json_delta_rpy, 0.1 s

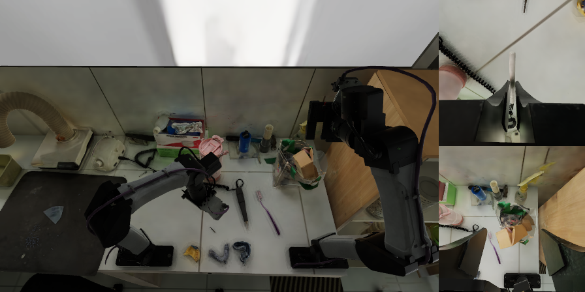R 276 -254 424, 83 -1 -55, 0 -100 1, 87. L 176 129 103, -14 -14 -98, -78 63 2, 8. Camera -159 34 956, 57 1 -82, 1 -100 -1

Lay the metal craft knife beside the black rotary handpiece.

{"left": {"position": {"x": -2.3, "y": -18.6, "z": -9.9}, "rotation": {"roll": -0.3, "pitch": -0.4, "yaw": -4.4}, "grip": 0.00}}
